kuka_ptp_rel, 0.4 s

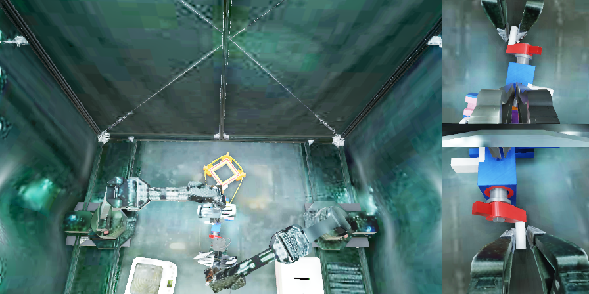R joints 25 49 -25 -37 93 131, -89 5 24, 71 -9 -70, -12 -99 0, 9. L joints 7 24 -1 -16 66 -79, -2 12 71, -25 -4 -97, -3 100 -4, 0. Camera -226 20 1231, 44 -2 -90, 1 -100 2

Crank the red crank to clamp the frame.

R: PTP_REL {A1 -0.48, A2 1.79, A3 -2.90, A4 -0.22, A5 0.64, A6 -1.03}
R: GRIP(0.0)
L: PTP_REL {A1 -0.02, A2 -0.01, A3 0.06, A4 -0.01, A5 -0.05, A6 0.00}
